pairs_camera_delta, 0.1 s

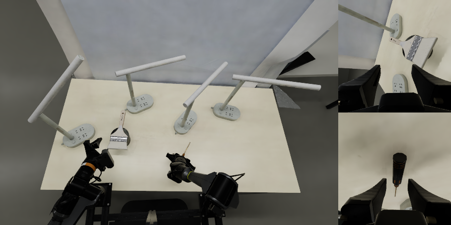R 71 260 1030, 16 1 99, -88 -45 15, 39. L -305 152 840, 11 -50 86, 26 85 46, 59. Camera 1066, 8 -42 -90

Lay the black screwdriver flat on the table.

R: position x=-1 y=+3 z=+11 rotation rx=-0.5 ry=-0.1 rz=+1.3 grip=-1 | L: position x=+0 y=+0 z=+0 grip=+1
